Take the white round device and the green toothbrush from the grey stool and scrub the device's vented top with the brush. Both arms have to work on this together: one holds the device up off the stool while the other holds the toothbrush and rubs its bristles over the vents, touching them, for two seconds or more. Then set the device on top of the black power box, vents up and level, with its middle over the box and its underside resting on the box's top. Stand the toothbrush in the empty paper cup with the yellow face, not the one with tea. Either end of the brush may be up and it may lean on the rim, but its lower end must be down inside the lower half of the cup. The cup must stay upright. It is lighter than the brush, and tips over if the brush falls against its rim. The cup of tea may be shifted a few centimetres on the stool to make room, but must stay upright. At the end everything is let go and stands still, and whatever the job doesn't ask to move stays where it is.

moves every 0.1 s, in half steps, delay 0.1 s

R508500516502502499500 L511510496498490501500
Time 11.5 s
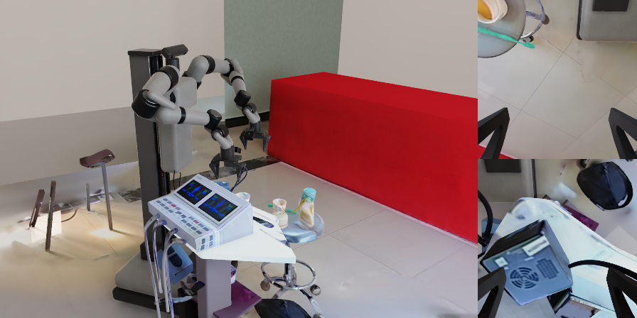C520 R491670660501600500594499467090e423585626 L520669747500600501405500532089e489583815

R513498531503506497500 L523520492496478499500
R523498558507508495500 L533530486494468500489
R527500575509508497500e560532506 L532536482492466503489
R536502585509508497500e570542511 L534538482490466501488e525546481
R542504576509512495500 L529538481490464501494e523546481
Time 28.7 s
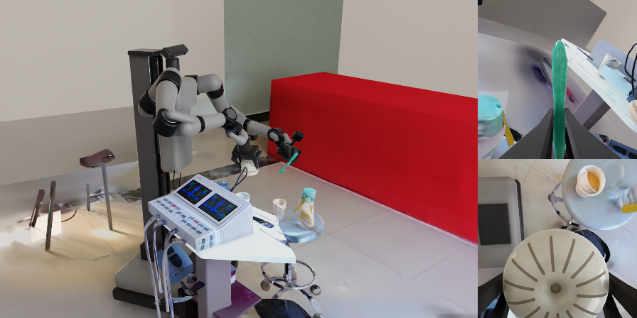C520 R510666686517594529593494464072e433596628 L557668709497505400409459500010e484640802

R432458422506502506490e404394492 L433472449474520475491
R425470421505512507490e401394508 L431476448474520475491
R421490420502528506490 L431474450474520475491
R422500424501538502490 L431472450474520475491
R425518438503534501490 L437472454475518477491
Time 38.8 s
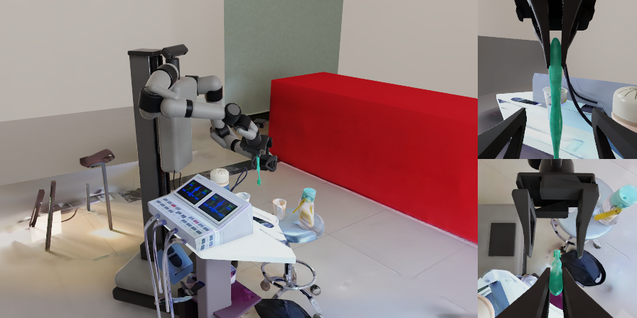C520 R520644660517583553593503465010e426578627 L523657672467475409406500534071e477655781

R486446395492516513491 L513508529500498500523
R483446393491516516491 L509510526501500502514
R481450394491516516491 L507506521500500500507
R482452396490516514491 L508504516
R476462402489516512491 L504504511
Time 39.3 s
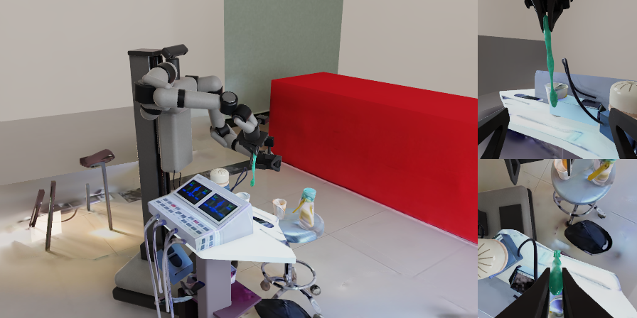C520 R517634637512588545587512453010e422572627 L525658675467476409406500534089e477655783

R472472408491512512491 L503504508
R469484418495510510491 L503502508
R467490425496508506491 L503500508
R472496446497504503491 L503502508
R478498457497504503491 L503502508
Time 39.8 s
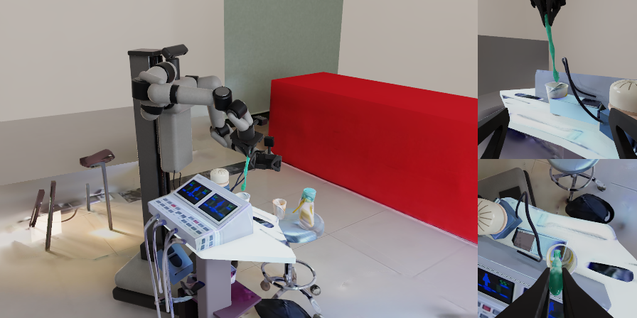C520 R510630618510591540582515445010e421570628 L524658676467476409406500534089e477655783

R486502478 L503502508
R492500490 L503502508
R496498495 L503502508
R497498497 L503502508
R496498495 L501500504
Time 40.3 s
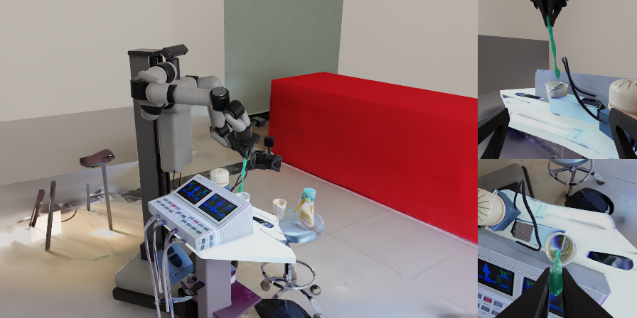C520 R509630616509591539581516444011e420570628 L525659676468476409406500533089e477655783

R496498495
R496498495
R496498495
R496498495
R499500496
hold
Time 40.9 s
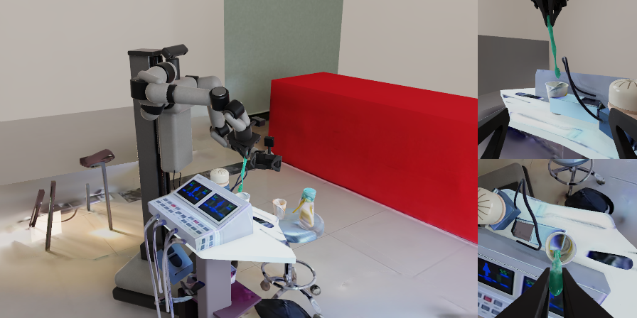C520 R509630615509592539581516444011e420570628 L525659676468476409406500533089e477655784

hold
hold
R506514498
R511528494
R509546497
R510554503
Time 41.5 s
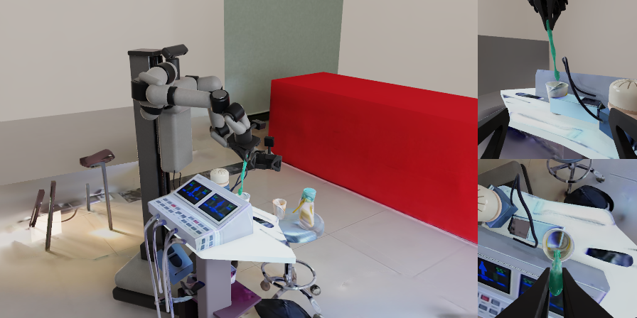C520 R509634614509592539581516444011e421572627 L525659676468476409406500533089e477655784

R506558504
R501560504
R499560504
R501558502
R501546502
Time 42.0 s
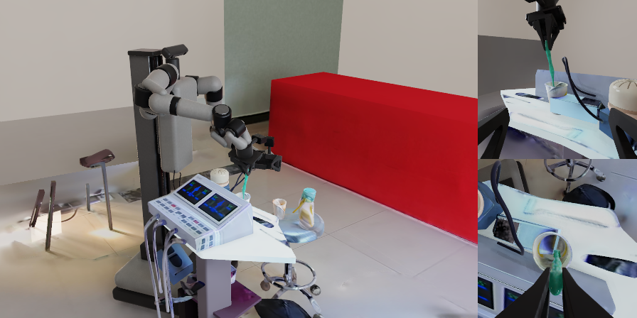C520 R510647614510592539581516444011e423577626 L525659676468476409406500533089e477655784

R501538504
R503524503
R503516503
R501510502
R501506502
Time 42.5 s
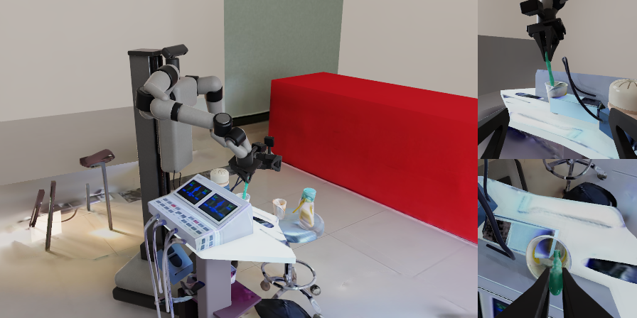C520 R510652614509591539581516444011e424579626 L525659676468476409406500533089e477655784

R501504502
hold
hold
R501504502
hold
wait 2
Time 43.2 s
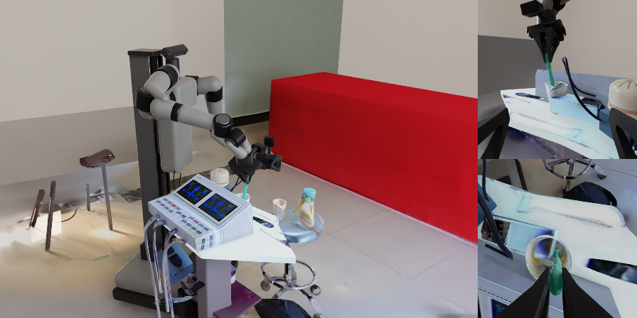C520 R510653614509592539581516444011e425580626 L525659676468476409406500533089e477655784

hold
R504498501501498504491
R508496499504498505491
R510498499505500507491
R510500499505500509491
R509502501505500507491
R507502502504500505491
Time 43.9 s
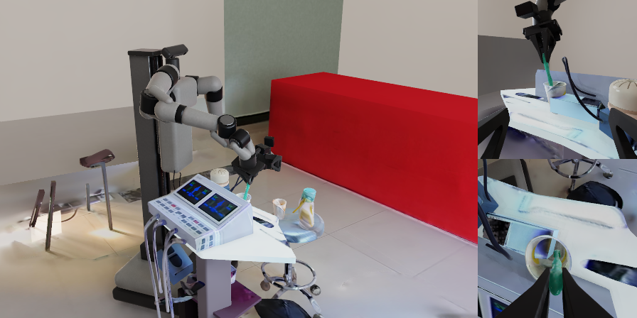C520 R512653613504591542581522445011e429582626 L525659676468476409406500533089e477655784

R504502501503500503514
hold
hold
R497500499501502502494
R497498499501502502493
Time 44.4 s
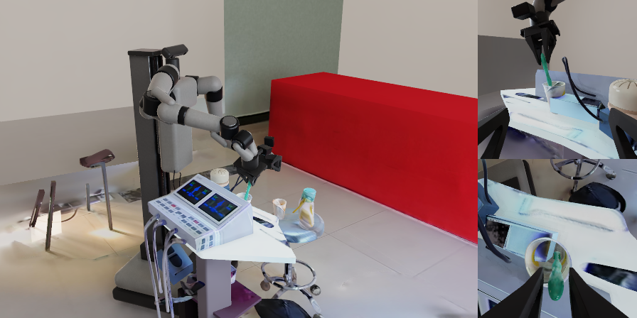C520 R513654614503590543581523446020e430583626 L525659676468476409406500533089e477655784

hold
hold
hold
hold
R499500498
hold
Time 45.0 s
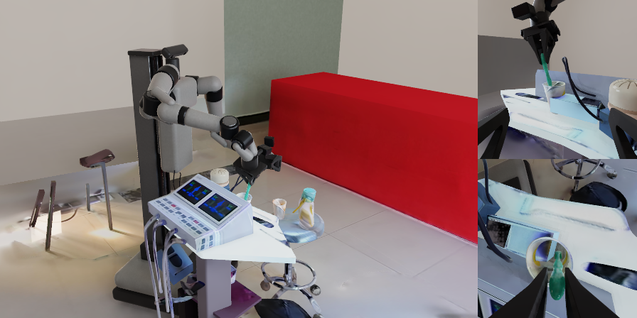C520 R512654614503590543580524445015e430583626 L525659676468476409406500533089e477655784

R501500497500500500506
R503500497500500500506
R504500499500500500507e508492506
R504500499e508490506
R508496499501498497506
R516488498
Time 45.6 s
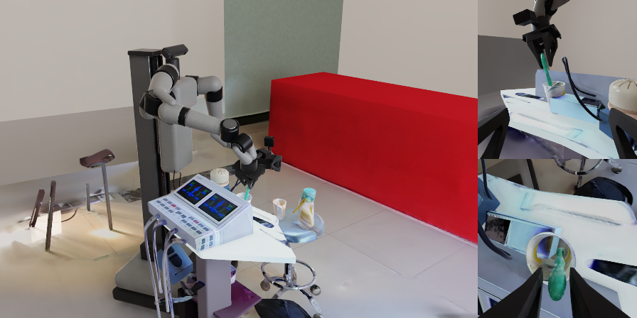C520 R512656613501590543580526445026e432583626 L525659676468476409406500533089e477655784

R513492500499500496507
R509496501499500498505
R508496499499500498509
R509496497499500498507
R509494495
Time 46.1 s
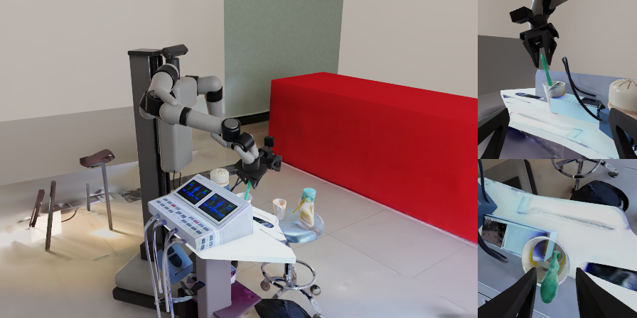C520 R514656613502590543580525445038e433583626 L525659676468476409406500533089e477655784

R506496498
R503496501
R502496499
R502496499
hold
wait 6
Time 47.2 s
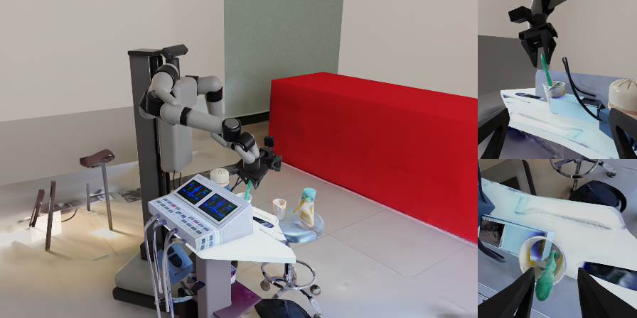C520 R514655612503590543580524445038e433583627 L525659676468476409406500533089e477655784

hold
hold
hold
hold
hold
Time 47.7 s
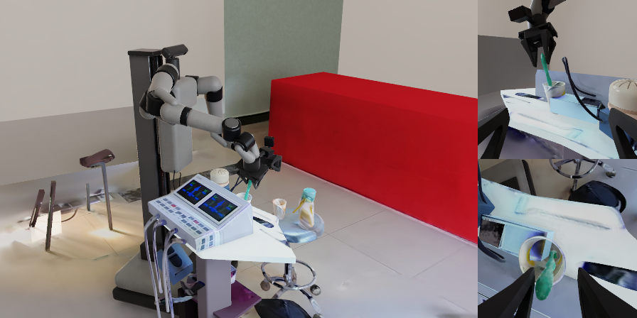C520 R514655612503590543580524445038e433583627 L525659676468476409406500533089e477655784

hold
hold
hold
hold
hold
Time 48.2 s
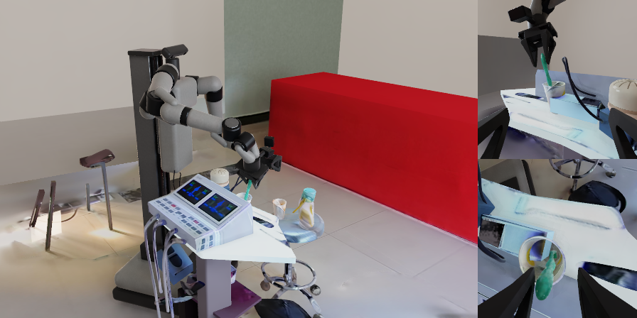C520 R514655612503590543580524445038e433583627 L525659676468476409406500533089e477655784

hold
hold
hold
R502482499500500500516
R503466497500500500516
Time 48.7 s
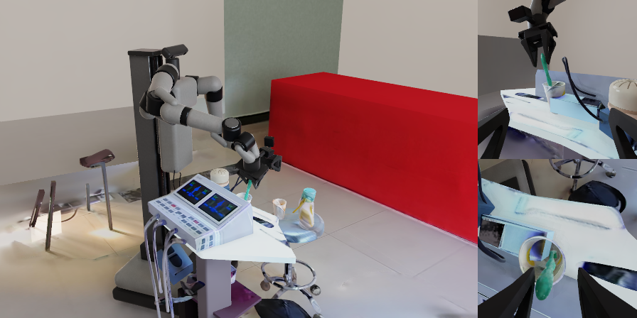C520 R514653612502590544580524446049e433582627 L525659676468476409406500533089e477655784

R507450495500500500527
R507446495500500500519
R506442494500502500523
R504438492500502500514
R502448495500502500513
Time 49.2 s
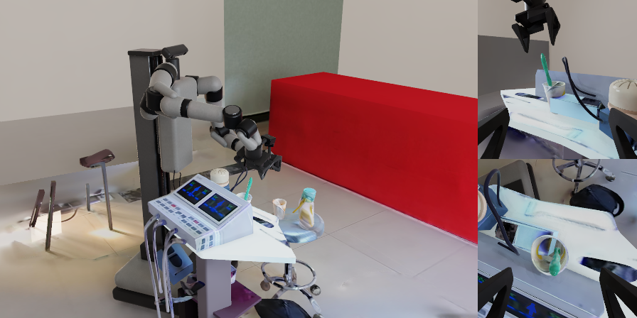C520 R516640612502590544581525446083e433578628 L525659676468476409406500533089e477655784

R501460497500502500507e501474510
R499484496e503482508
R501494502
R503502508
R503502508
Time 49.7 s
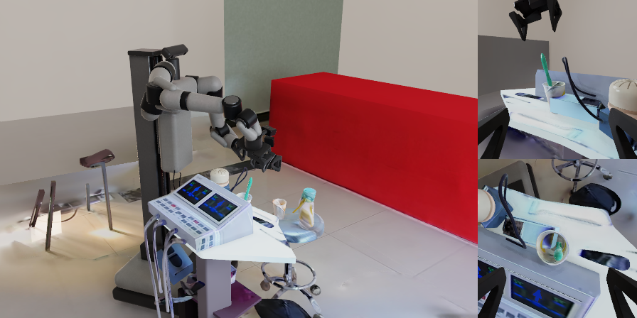C520 R515635610502590543580524445090e433574629 L525659676468476409406500533089e477655784

R502500506
R502500506
R502502506
R502502506
R502502506
R501500504
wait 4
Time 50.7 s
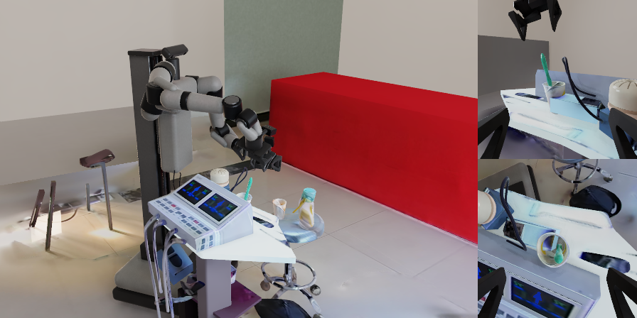C520 R516635611502590543580524445090e433574629 L525659676468476409406500533089e477655784

hold
hold
hold
hold
hold
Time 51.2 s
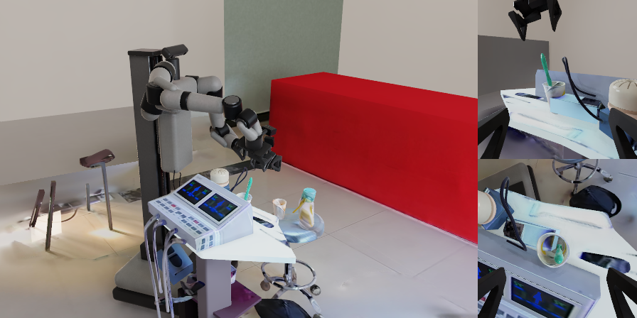C520 R516635611502590543580524445090e433574629 L525659676468476409406500533089e477655784

hold
hold
hold
hold
hold
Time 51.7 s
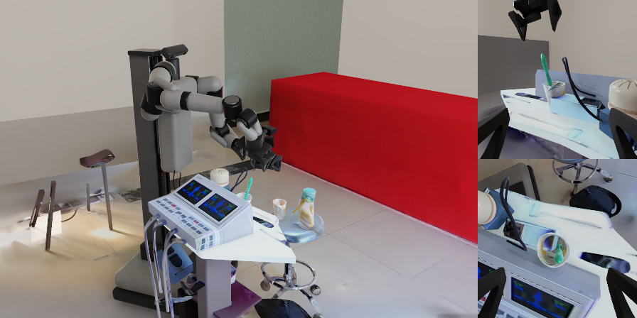C520 R516635611502590543580524445090e433574629 L525659676468476409406500533089e477655784

done
